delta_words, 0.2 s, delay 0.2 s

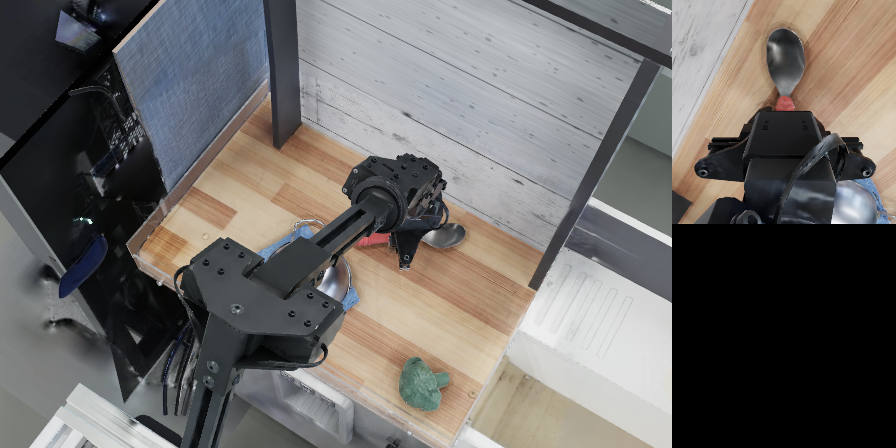R 69 840 419, -1 99 14, 3 14 -99, 19. Camera 858, 0 89 45, 100 0 0

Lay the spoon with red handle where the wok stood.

R right 5 away 2 cw 1 open 17
